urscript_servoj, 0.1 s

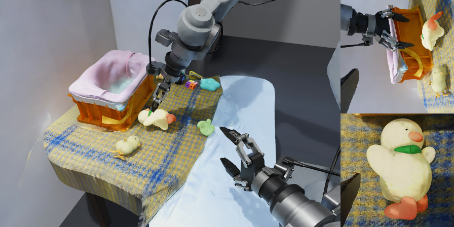R joints 11 63 -71 93 136 -8 67, 519 -38 103, 34 -2 -94, -4 -100 1, 90. L joints 66 -7 38 -112 46 4 -48, 289 169 190, 69 -70 -16, -16 7 -99, 88. Camera 291 561 601, 22 -73 -65, -96 -29 0
servoj([0.1865, 1.1014, -1.2326, 1.6287, 2.3768, -0.1382, 1.1752]) # right
rq_move(25) # right
servoj([1.1585, -0.1229, 0.6648, -1.9606, 0.7995, 0.0766, -0.8344]) # left
rq_move(31) # left

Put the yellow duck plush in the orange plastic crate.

servoj([0.1751, 1.1196, -1.2171, 1.6070, 2.3757, -0.1433, 1.1818]) # right
rq_move(24) # right
rq_move(30) # left
